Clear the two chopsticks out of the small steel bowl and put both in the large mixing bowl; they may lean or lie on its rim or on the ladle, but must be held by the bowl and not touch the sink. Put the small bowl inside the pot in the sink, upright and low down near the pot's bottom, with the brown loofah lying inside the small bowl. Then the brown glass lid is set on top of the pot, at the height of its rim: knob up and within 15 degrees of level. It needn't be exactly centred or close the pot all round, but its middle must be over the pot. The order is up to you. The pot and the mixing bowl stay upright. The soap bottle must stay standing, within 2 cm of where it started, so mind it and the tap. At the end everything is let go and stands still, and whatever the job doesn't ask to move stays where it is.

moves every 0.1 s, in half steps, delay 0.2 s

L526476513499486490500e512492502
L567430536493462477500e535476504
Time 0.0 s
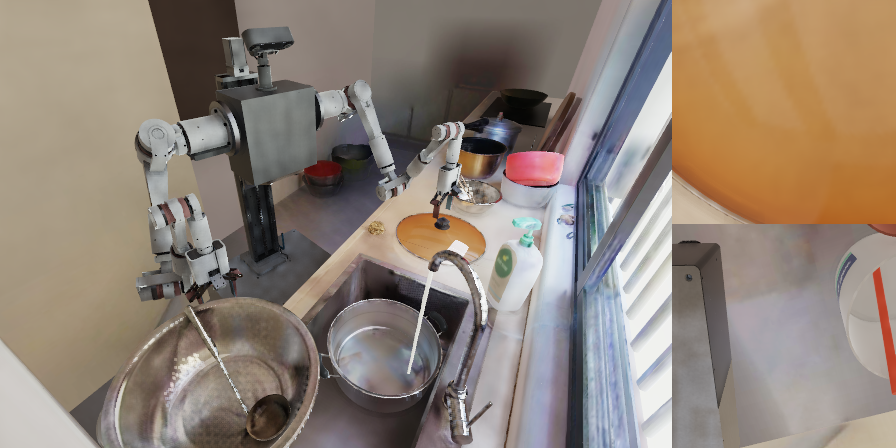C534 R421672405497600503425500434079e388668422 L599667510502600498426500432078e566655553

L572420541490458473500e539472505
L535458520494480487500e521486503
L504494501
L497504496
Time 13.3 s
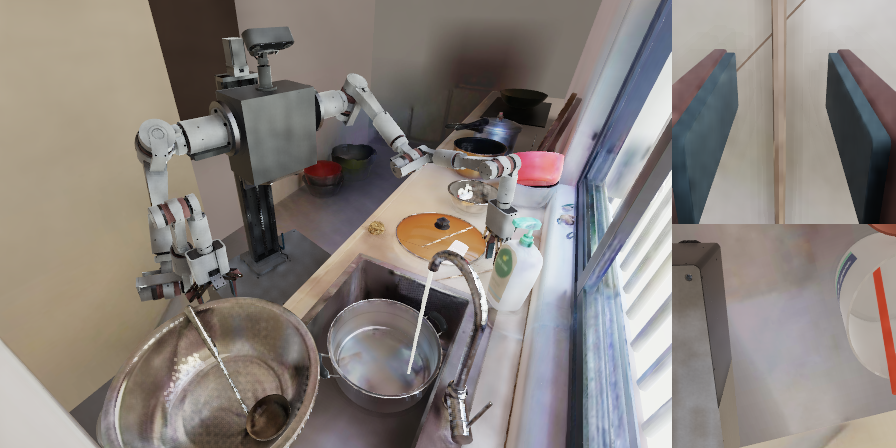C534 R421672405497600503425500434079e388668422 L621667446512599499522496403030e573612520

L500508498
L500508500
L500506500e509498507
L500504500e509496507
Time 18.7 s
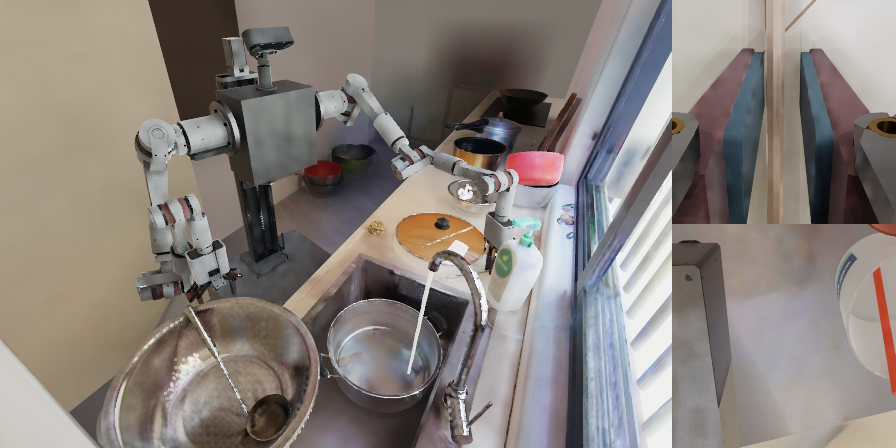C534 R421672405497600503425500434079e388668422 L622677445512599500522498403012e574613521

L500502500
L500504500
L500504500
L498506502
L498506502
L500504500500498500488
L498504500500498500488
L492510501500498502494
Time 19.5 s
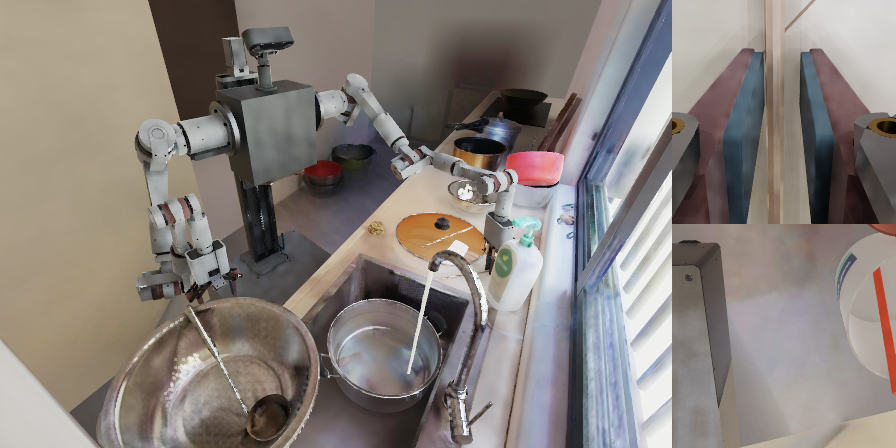C534 R421672405497600503425500434079e388668422 L622677446512599501522498402009e574613521

hold
hold
hold
hold
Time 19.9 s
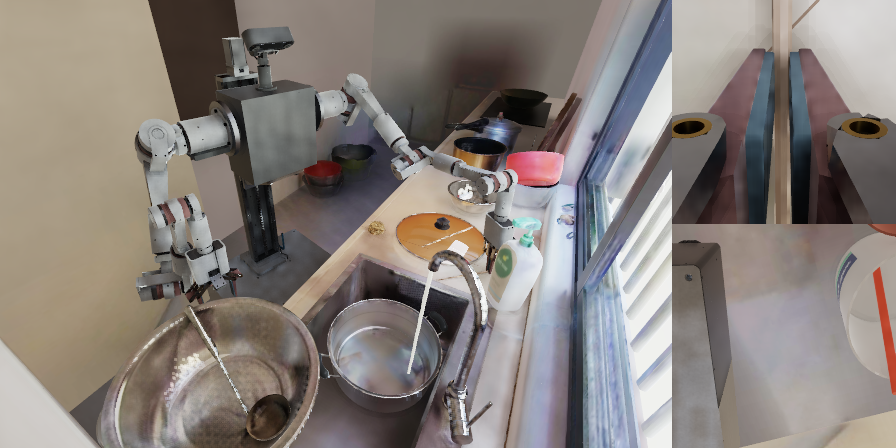C534 R421672405497600503425500434079e388668422 L622677446512599501522498402005e574613521

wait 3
L498492500
L498482500
L498476500
L500472498
L502472498
L502474498
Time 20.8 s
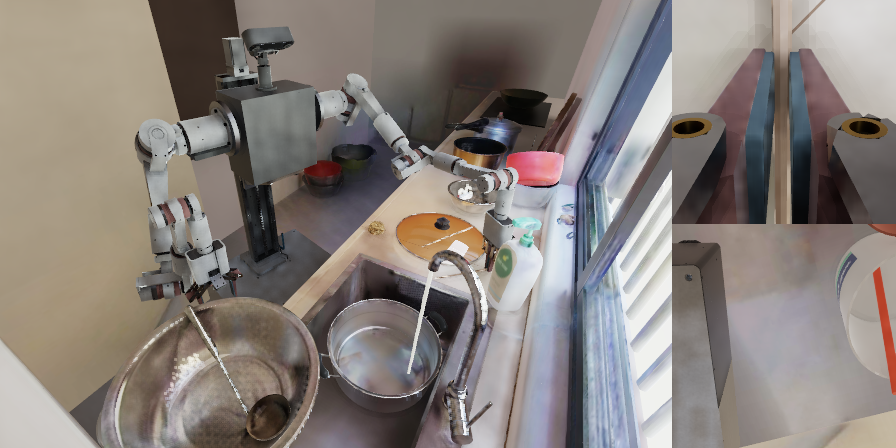C534 R421672405497600503425500434079e388668422 L621675447511599502523499403005e574613521

L500474498
L500472498
L500482498
L502494498
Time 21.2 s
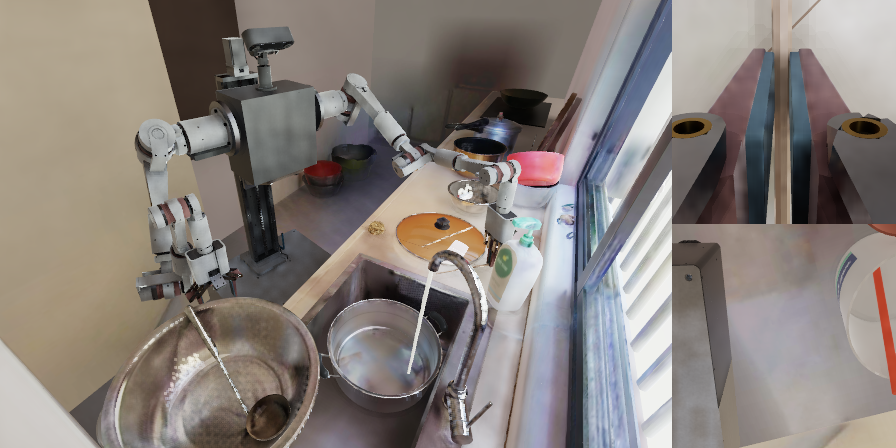C534 R421672405497600503425500434079e388668422 L622669447511599502523499403005e575610521

hold
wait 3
L487494496e498506500
L452482486e487514494
L406468476500500502496e474520487
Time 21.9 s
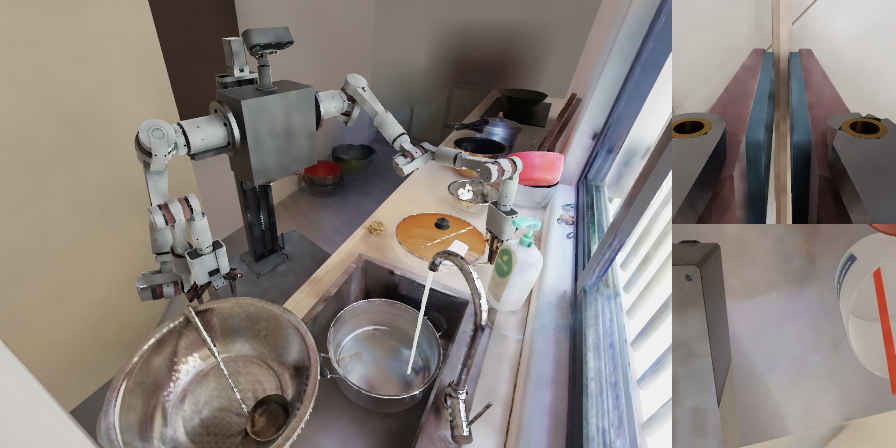C534 R421672405497600503425500434079e388668422 L621668446511599502523499403005e574610520

L363458474e463524481
L336448479500502502496e453530478
L320442493e446528475
L318436510500504502496e442528473
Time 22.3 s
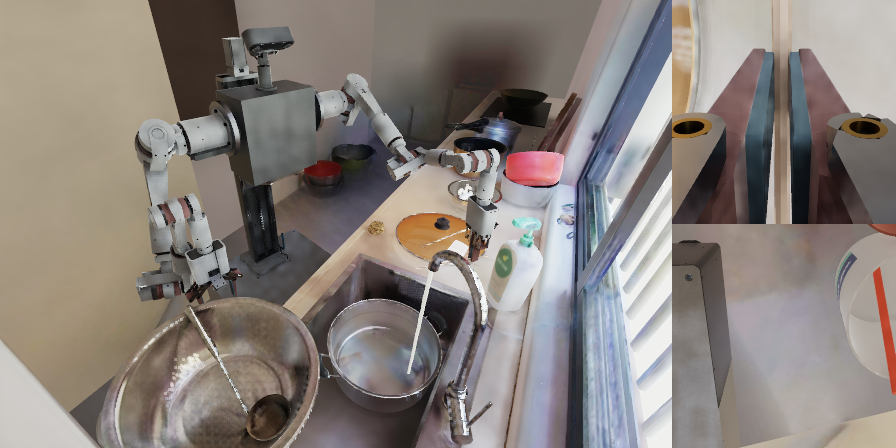C534 R421672405497600503425500434079e388668422 L599660442510599502524500403005e569614517

L330438526e440524476
L349444536500504500496e445522479
L378452540500504498496e451516482
L412464536e462512487
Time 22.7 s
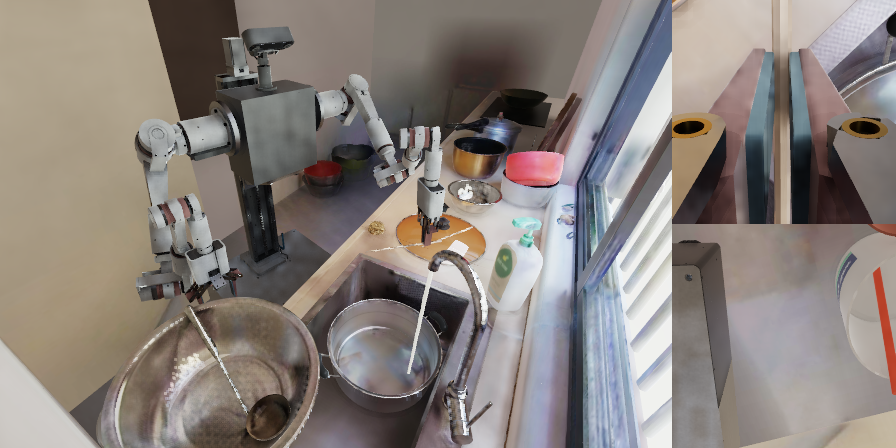C534 R421672405497600503425500434079e388668422 L563647446509600503524501403005e558619513

L450480521498504498496e477508493
L481492507e492502497
L496498501
hold
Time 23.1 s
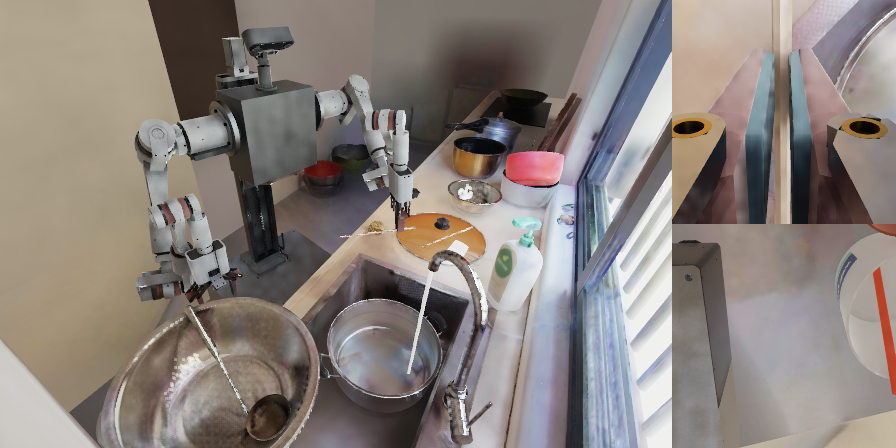C534 R421672405497600503425500434079e388668422 L547641452511599502521500402005e551622510

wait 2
R539498505501488496500e524498501
R638486522502456482500e588486509
R747460556500422468500e658466520
R810426607497402462500e698438531
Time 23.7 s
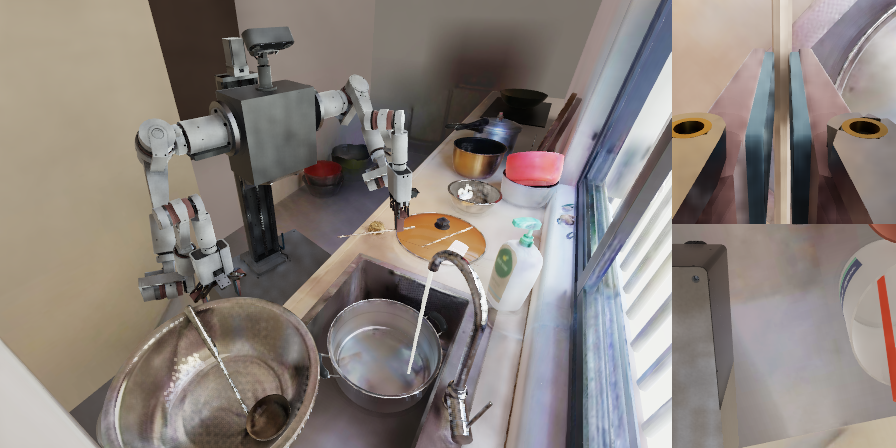C534 R428672406500600504431503428079e393666423 L547640452511599502521500402005e551622510

R688446578497440478500e622456520
R666436599493442481500e611448528
R695420634489426475500e626432540
R647432618489442481500e599442535
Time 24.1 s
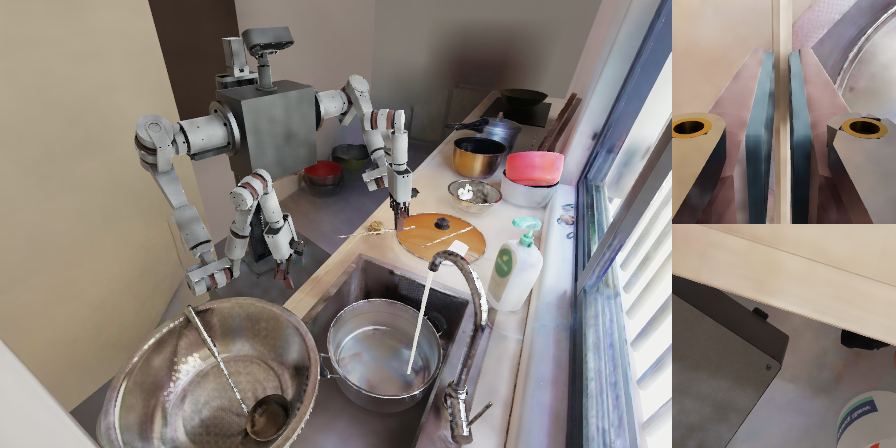C534 R477660423519598507480511403079e423658428 L547640452511599502521500402005e551622510

R555472549495478495500e538474515
R509494511
hold
hold
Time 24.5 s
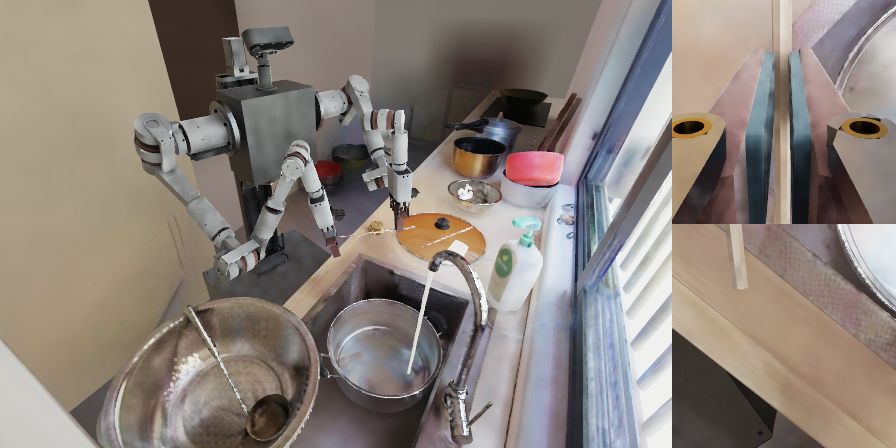C534 R500650440526596509512506401079e439648433 L547640452511599502521500402005e551622510

hold
R548468512499496490500e525478507
R634406539496486472500e574434523
R646388551494484471500e583422530
R571438533496490486500e543456517
R513486508
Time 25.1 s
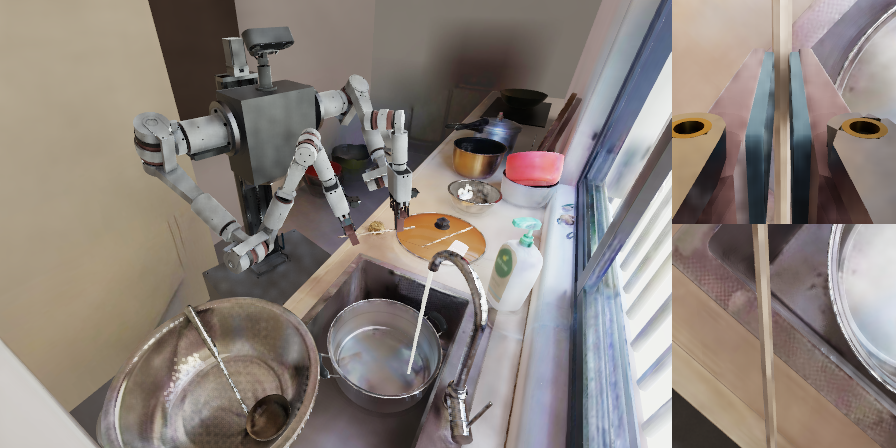C534 R517639445536593509518503402079e446642435 L547640452511599502521500402005e551622510

hold
hold
hold
R502510502500500500460
R506518501500502500460
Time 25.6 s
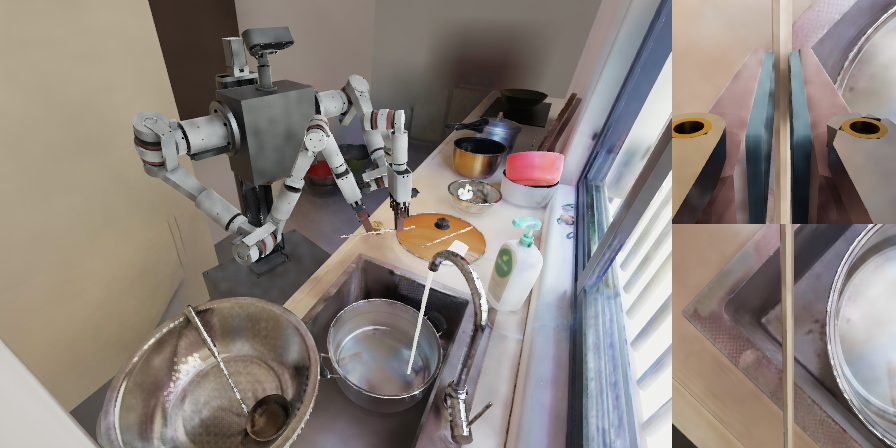C534 R522634447540591509521501402079e450637437 L547640452511599502521500402005e551622510

R506522501500502500465
R506522503500500500484 Le535482507
R506522501e486510486 Le544478510
R506522501e486508482 L508498503
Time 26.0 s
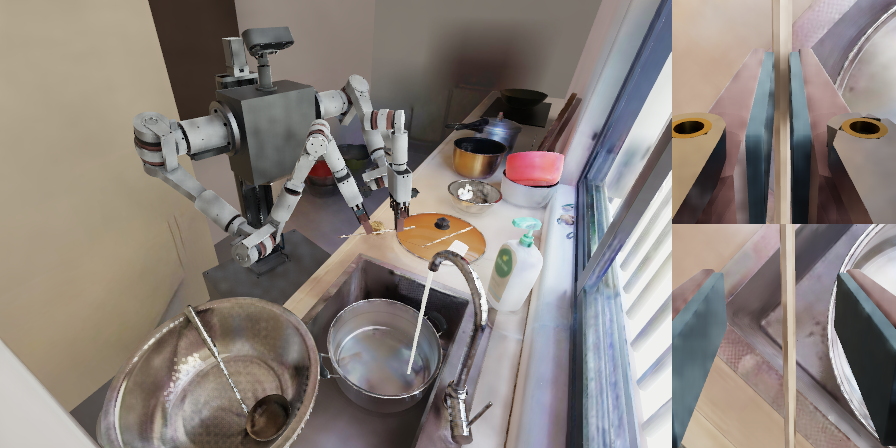C534 R523637448540591509520501402036e449639437 L546641452510599502521500402005e551622510

R506522497
R506522501 L496502501
R502514502 Le538476509
R502512502 Le542474511
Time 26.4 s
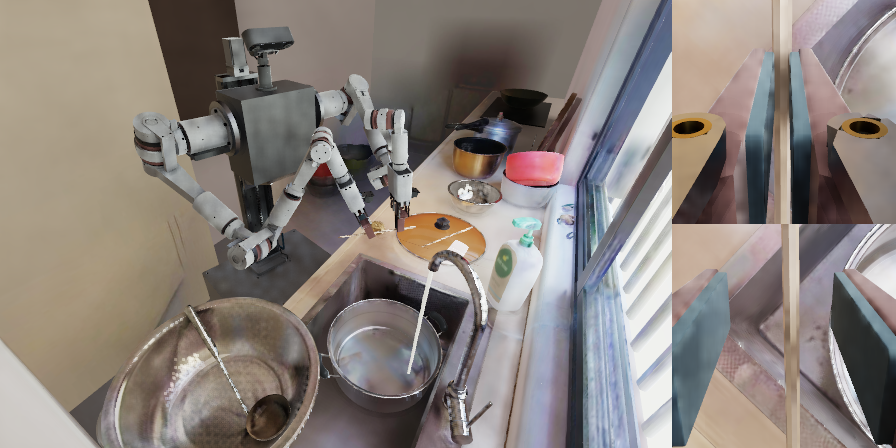C534 R525641448540591509521501402035e447641436 L547640452511599502521499402005e555619511

R506514501 L506500503
R504514499e490504487
R500506500500500500466e492500485
R500502498498500500466 Le519486504
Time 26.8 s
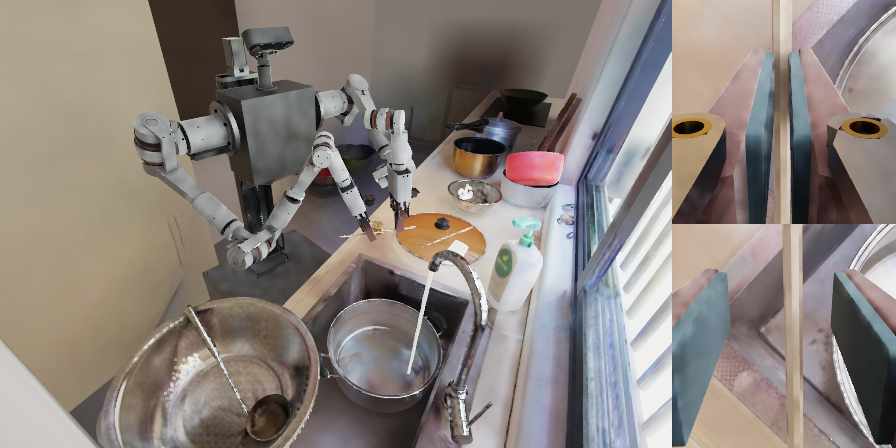C534 R526644449540591509521501402035e446643436 L547640452511599502521499402005e559617513

R500500500498500500477 Le515488504
hold
hold
hold
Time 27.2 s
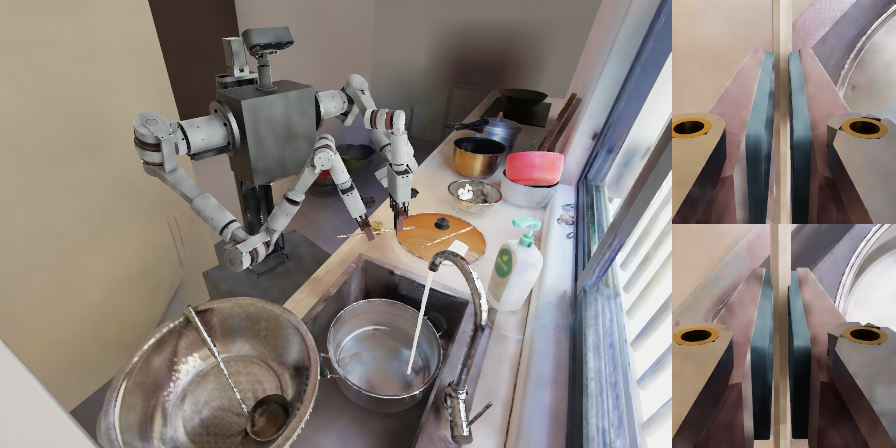C534 R526645448540591508520500402004e445643434 L547641452511599502520500402005e561616513

L498500500500500500516
L500498500500500500516
L500500500500500500513
hold
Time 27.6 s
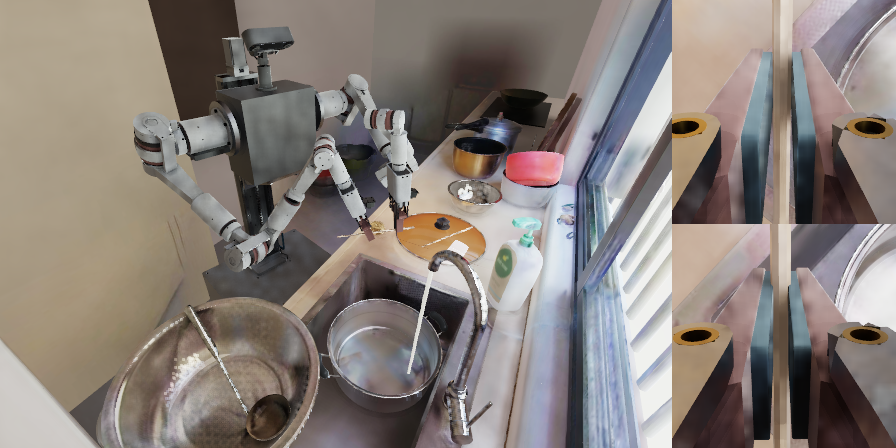C534 R526645448540591508520500402004e445643434 L547641452511599502521500402011e561616513

hold
hold
hold
L500494500500500500540
L502488500500500500540
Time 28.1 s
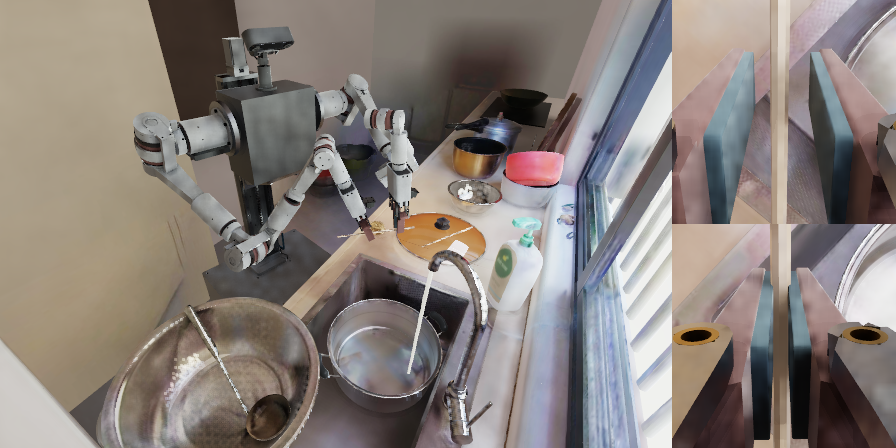C534 R526645448540591508520500402004e445643435 L547641452511599502521499402019e561616513

L502486500500500500540
R498494498 L502484500500500500531e516476500
R492490497 L502482500500500500519e518472500
R490488497 L506480501500500498509
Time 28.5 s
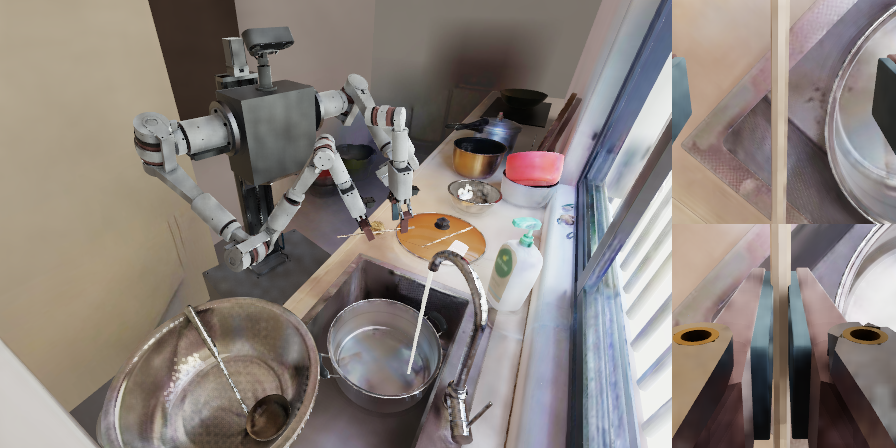C534 R526645448539592508520500402004e445643434 L547638452511599502521499402064e562614513

R492488497 L504480501
R492486499e498492484 L502480500
R490486497e498492482 L502480500
R493492495 L500488500
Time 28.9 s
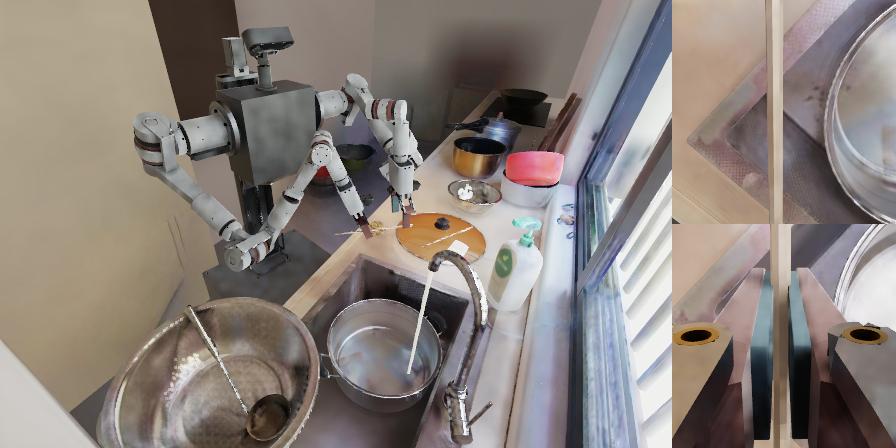C534 R524643448539592509521500402004e445642434 L548634453511599502521499402077e564610512

L500496500e508490501
Le508492501
hold
hold
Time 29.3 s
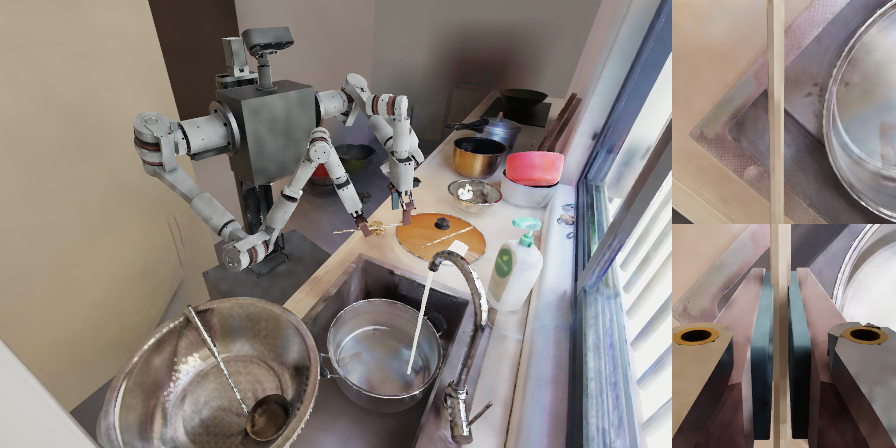C534 R523641448539592508521500402004e445641432 L547632453511599501521499402077e564608512

hold
R495502478500504500497e492502489
R475500421500516502497e477500461
R447498346501530504497e454496423
R413490283501542506497e427490393
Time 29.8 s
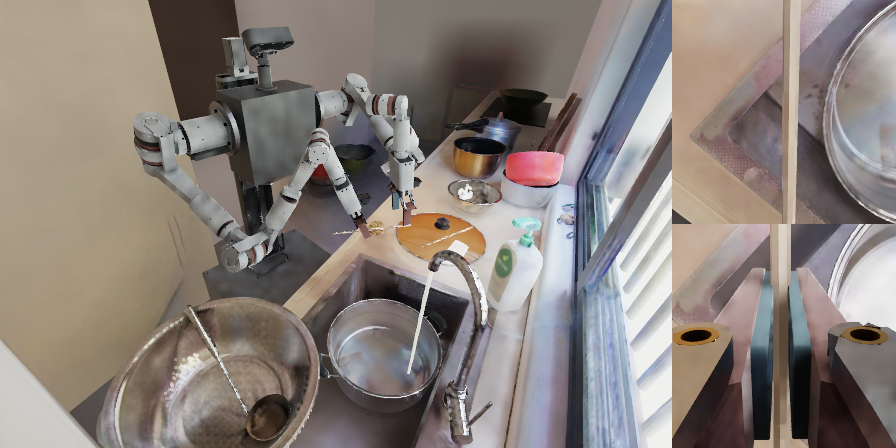C534 R521642444539592507518500402004e443641428 L548632453511599501521499402077e565608512

R376478246501550506497e405480375
R340460235498556502497e382472370
R309446245498560500497e367464376
R290436271498558498497e361458393
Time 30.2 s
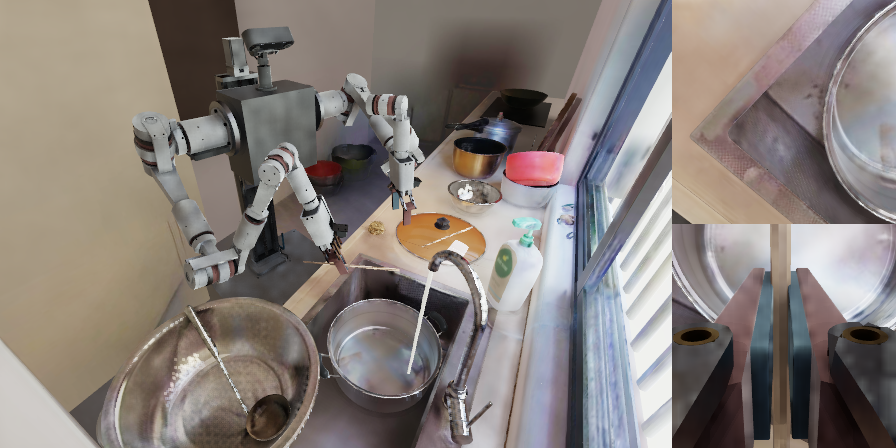C534 R501638398536593496487501401004e428638408 L548632453511599501521499402077e565608512

R288430312497552494497e362458413
R308434358497546494497e377460435
R346446403497536496497e403466456
R406466446497520496497e440478476
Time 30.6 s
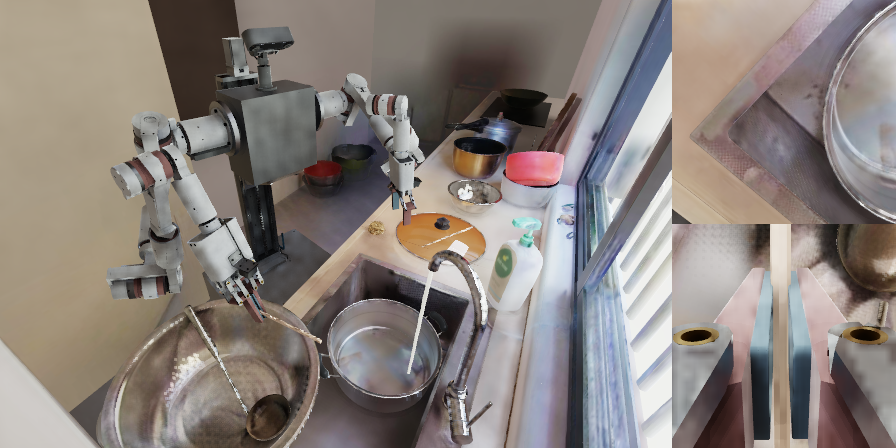C534 R459625355533592481449500414004e401630387 L548632453511599501521499402077e565608512

R463486479500508498497e477492491
R494498497
R500498500
hold
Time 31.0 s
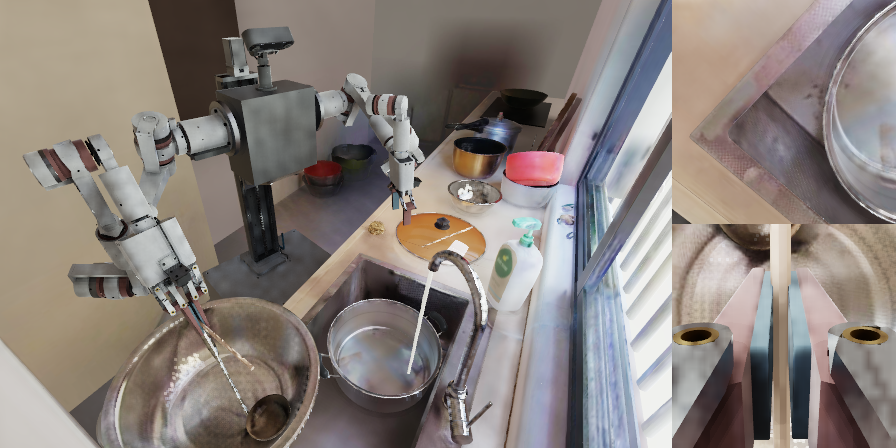C534 R442619344532591475438500421004e389627382 L548632453511599501521499402077e565608512

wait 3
R501522492e489516506
R499576474e461552523
R486640457502498500497e425588544
R468682454e397602564
R451690462e389594573
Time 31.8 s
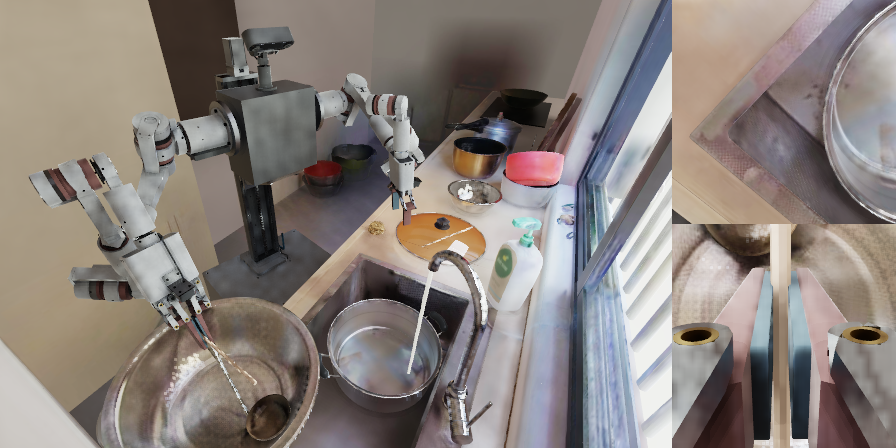C534 R443629340533591475439500421004e384633385 L548632453511599501521499402077e565608512

R447666477503502504497e400572568
R459610491e432542547
R480546499e470516520
R494508499
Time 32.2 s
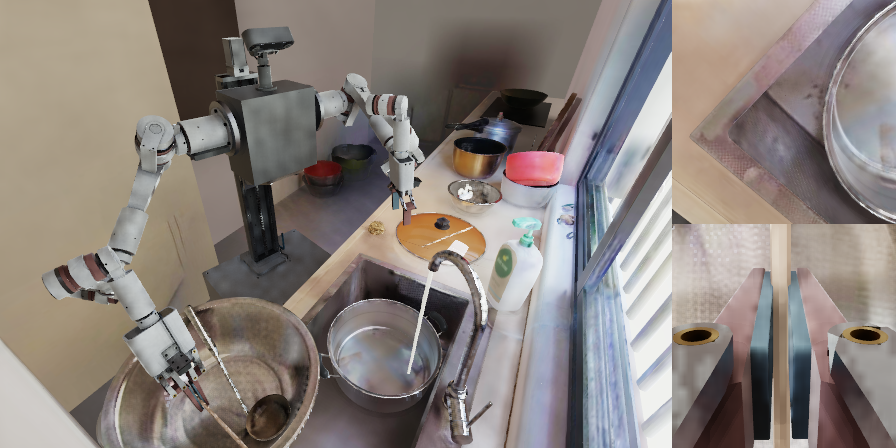C534 R434664333532591476439501421004e365649398 L548632453511599501521499402077e565608512

hold
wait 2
R500508500
R500516502498500500497
R500514502
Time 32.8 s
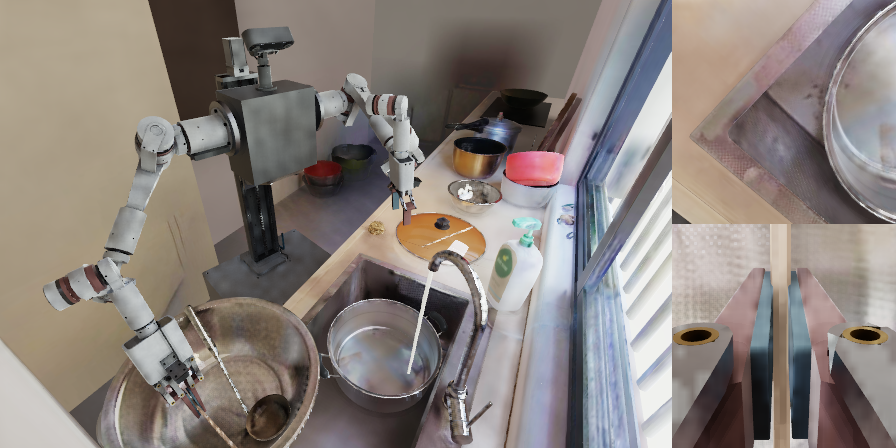C534 R433667333532592476438501421004e362651400 L548632453511599501521499402077e565608512

R500514500
R500514500
R500514502
R498512500
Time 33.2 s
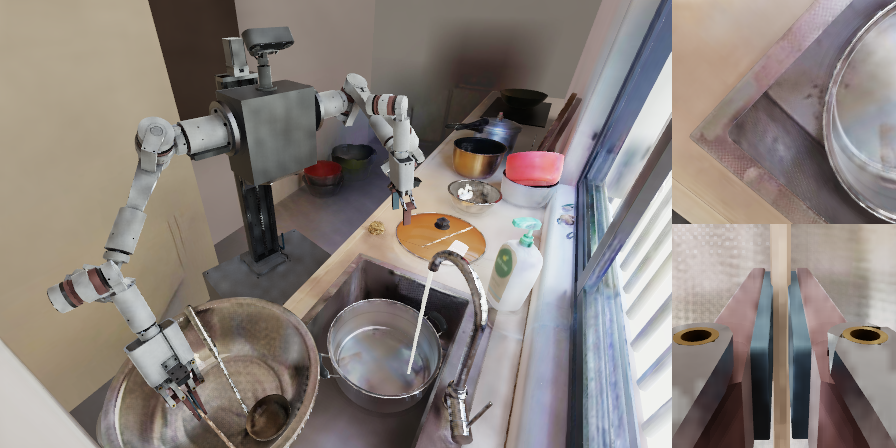C534 R433670333532591475438500421004e361652401 L548632453511599501521499402077e565608512

R498506500500502500522
R500502500500502500522
R500500500500500500518
hold
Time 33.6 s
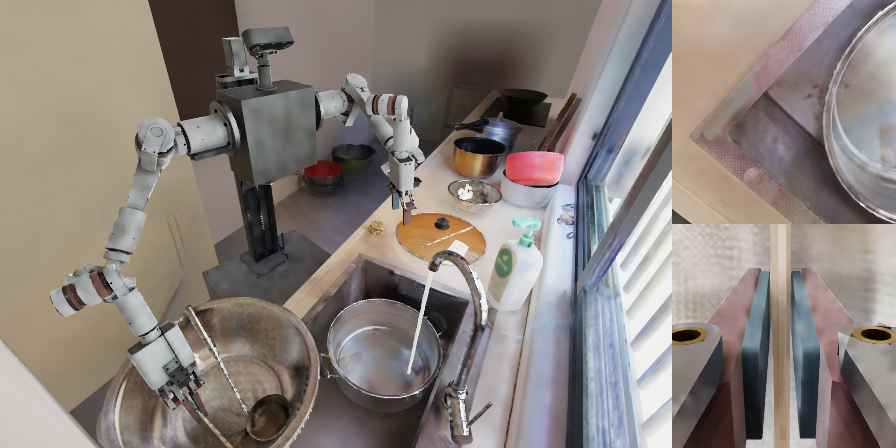C534 R433672333532591475438500421015e360653402 L548632453511599501521499402077e565608512

hold
hold
hold
R500490500
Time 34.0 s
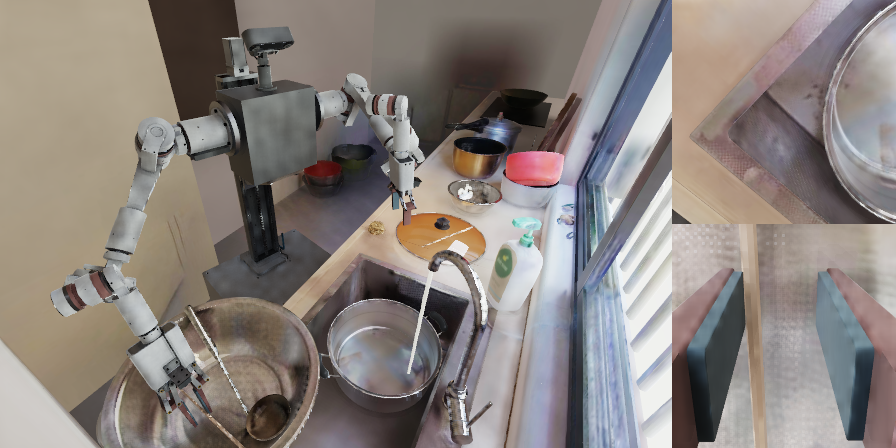C534 R433672333532591475438500422025e361653402 L548632453511599501521499402077e565608512

R500480500
R502476500
R502476500
R500484500
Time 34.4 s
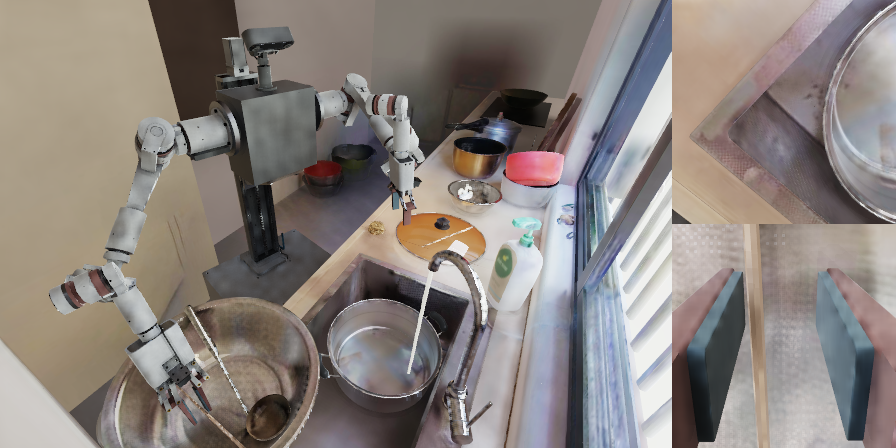C534 R433670333532592475438500421025e361652401 L548632453511599501521499402077e565608512

R500494498
hold
hold
hold
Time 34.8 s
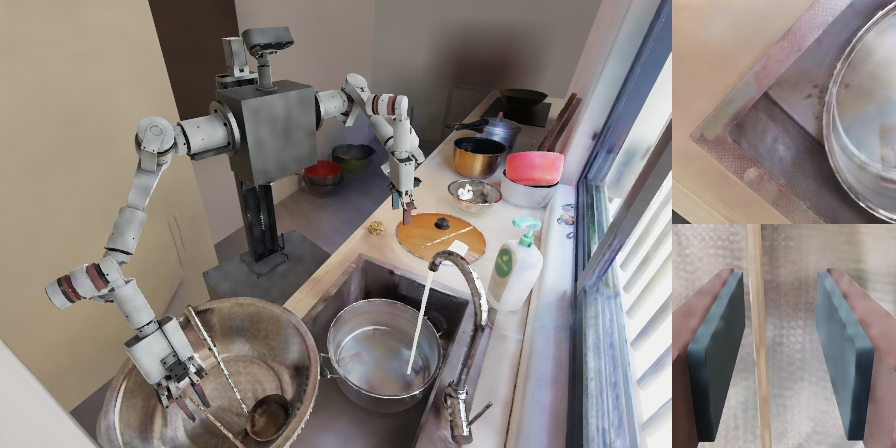C534 R433667333532591475438500421025e362651400 L548632453511599501521499402077e565608512

R499482508e501496496
R497440527502500498500e510484483
R492394547e518468467
R480370561e521456459
R468374565e521454459
R465398557e518458465
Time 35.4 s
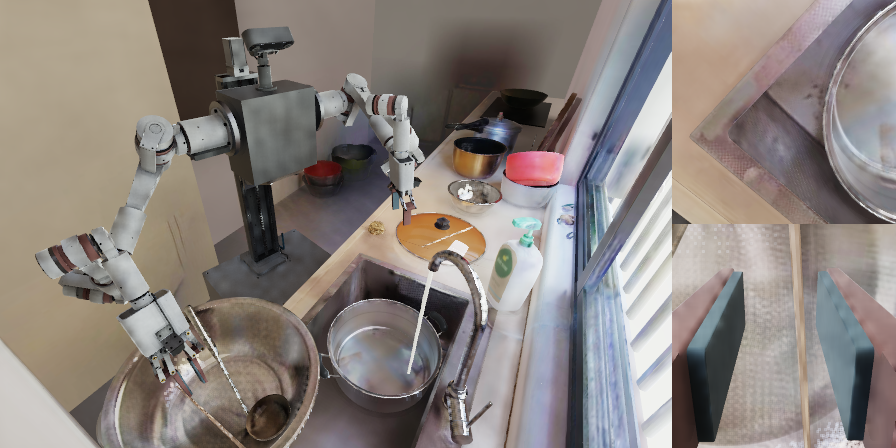C534 R431652341532592477438502421025e364647396 L548632453511599501521499402077e565608512

R476436535496500501500e511472478
R492474513e505488489
R498494502
hold
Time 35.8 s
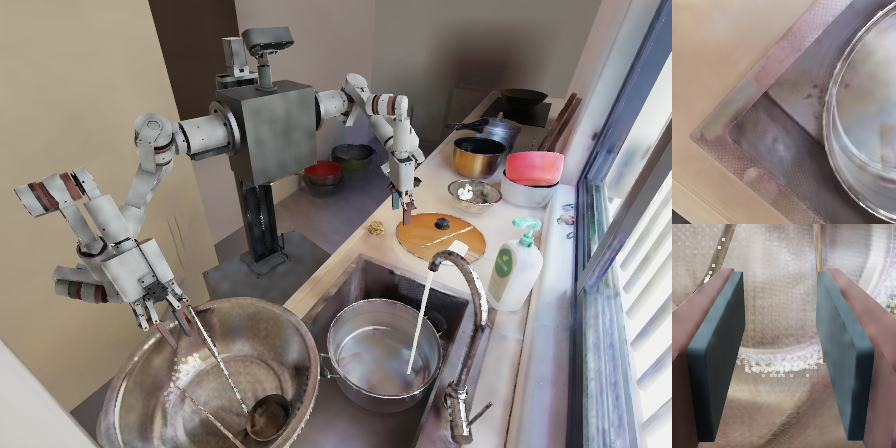C534 R425635351532591475438501421025e367640389 L548632453511599501521499402077e565608512

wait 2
L519508504501498504500e511506509
L569530517501492508500e539524535
L632556539502484514500e572544571
L682574567500478516500e592556605
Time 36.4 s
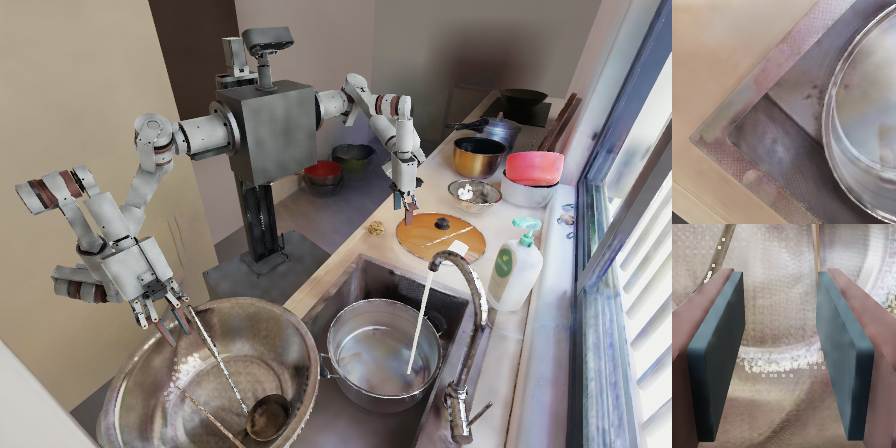C534 R425634351532591475438500422025e367639389 L551634453509600502522500402077e568609515

L710580595498476514500e600558630
L715574617495474511500e591552641
L698560625497474504500e575538637
L656542615498480500500e555524614
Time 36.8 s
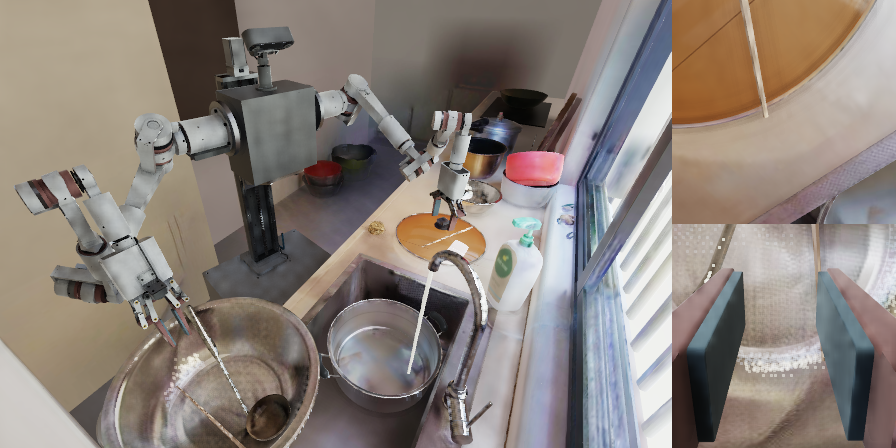C534 R425634351532591475438500422025e367639389 L589648468498600501536502407077e585619536

L595522576498488498500e532512572
L536508532e512506531
L507502507
hold
